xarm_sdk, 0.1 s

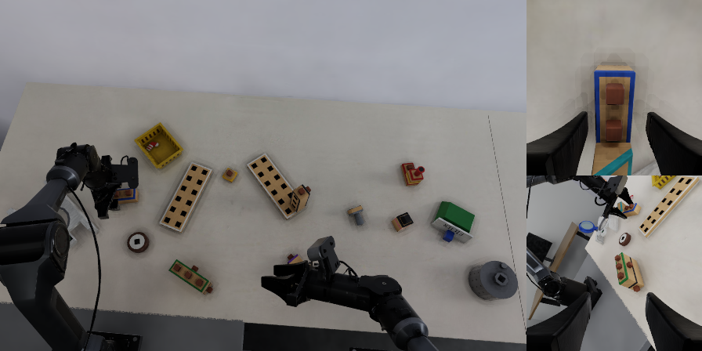R 179 -57 176, 16 91 -38, 50 -41 -76, 55. L 379 369 31, -2 0 -100, -99 -17 2, 57. Camera 71 -36 966, 39 2 -92, 6 -100 0
right.set_servo_cartesian([178.9, -56.5, 175.8, -116.2, -31.5, 4.2])
right.set_gripper_position(469)
left.set_servo_cartesian([379.2, 368.9, 30.7, 178.9, 0.1, -80.2])
left.set_gripper_position(483)

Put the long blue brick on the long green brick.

right.set_servo_cartesian([179.1, -56.5, 175.9, -116.2, -31.5, 4.1])
right.set_gripper_position(475)
left.set_servo_cartesian([383.3, 365.1, 21.3, 179.8, -0.3, -80.4])
left.set_gripper_position(475)
